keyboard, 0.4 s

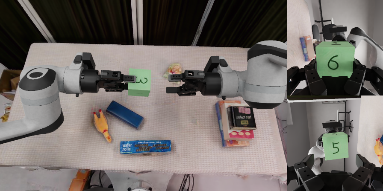R 88 586 267, -100 4 0, 4 100 -1, 85. L -32 587 272, 100 6 -2, 6 -99 -8, 64. Camera 868, 1 93 36, 100 -1 0

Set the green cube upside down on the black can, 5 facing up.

R> a12 w2 q1 j1 L> a4 f1 w3 k2 l1 x40
